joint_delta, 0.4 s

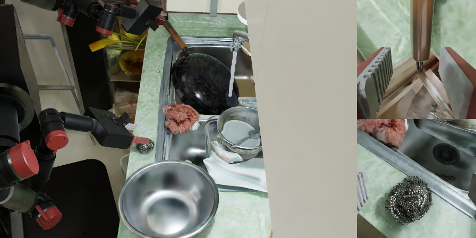R joints 106 -109 -111 -138 -21 104 -14, 342 -167 86, 79 12 -60, 25 -96 14, 70. L joints -134 -67 158 -108 5 108 24, 570 391 77, 68 42 -60, -67 3 -74, 33. Camera 182 -1050 1076, 21 66 -72, 95 -31 0

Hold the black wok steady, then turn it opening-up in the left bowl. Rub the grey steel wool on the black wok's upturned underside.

R469541482521519441551500 L516510495536508450498499
